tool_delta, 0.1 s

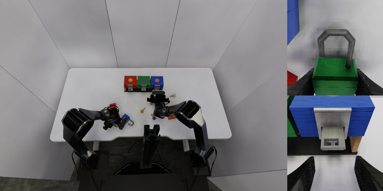R 114 940 558, 1 49 87, 100 0 -1, 53. L -199 973 365, -25 95 18, -46 5 -89, 48. Camera 1003, 2 86 50, 100 -2 0

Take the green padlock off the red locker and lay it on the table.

R502500501500501500499 L496514511494496502457
